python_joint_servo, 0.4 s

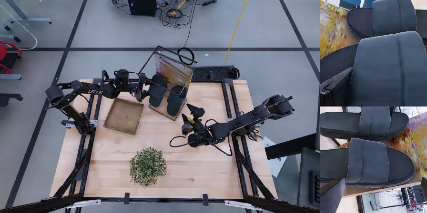R joints 20 89 45 -6 77 -23, 60 -120 193, 87 46 -17, 29 -20 94, 79. L joints 39 96 42 38 34 80, 199 50 182, 5 -97 -22, -35 19 -92, 62. Camera -251 4 931, 41 1 -91, 1 -100 -1
right.servo_j([0.342, 1.552, 0.778, -0.103, 1.340, -0.402])
right.gripper.move(0.079)
left.servo_j([0.687, 1.680, 0.733, 0.665, 0.594, 1.390])
left.gripper.move(0.062)

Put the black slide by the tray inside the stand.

left.servo_j([0.677, 1.707, 0.736, 0.690, 0.576, 1.384])
left.gripper.move(0.022)
